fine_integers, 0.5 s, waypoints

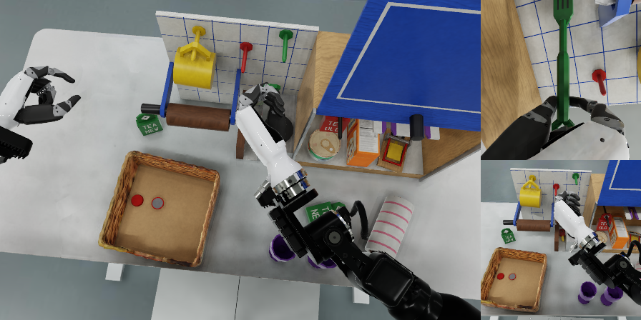R 494 -16 220, 98 -15 -12, 17 97 19, 10, tips -3 150 193, -4 164 211, -19 118 166, -41 124 160, -62 131 156. L 469 336 171, 53 -77 -35, 83 42 36, 23, tips 13 121 201, 14 165 216, 27 115 170, 49 119 164, 70 124 158. Camera 176 0 757, 32 3 -95, 13 -99 1
49443,-1587,21965,2940,16637,310,1039,-340,14958,19283,-368,16402,21126,-1948,11806,16620,-4118,12352,16035,-6250,13108,15603,46912,33602,17120,12228,15163,-3788,2347,1332,12105,20065,1439,16478,21559,2688,11534,16980,4874,11947,16381,7025,12438,15766

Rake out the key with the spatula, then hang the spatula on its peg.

50434,-1455,22165,2857,16930,312,0,-340,14862,19365,-368,16407,21126,-1947,11805,16617,-4117,12352,16032,-6250,13108,15603,46899,33627,17107,12229,15136,-3800,2911,1333,12159,20046,1444,16373,21551,2687,11533,16976,4874,11947,16381,7025,12438,15765
